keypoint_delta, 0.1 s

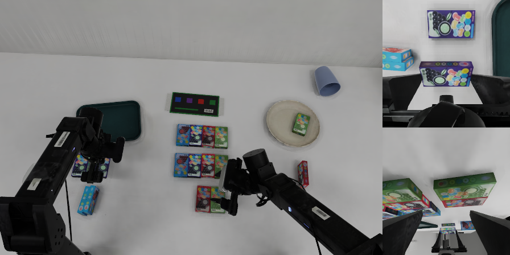R 89 838 241, -69 72 13, -22 -3 -98, 76. L -279 829 314, -2 100 1, 5 0 100, 81. Camera 883, 1 88 48, 100 -1 0

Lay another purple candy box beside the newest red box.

R525494511525508509499504538 L527497488511499494513499504
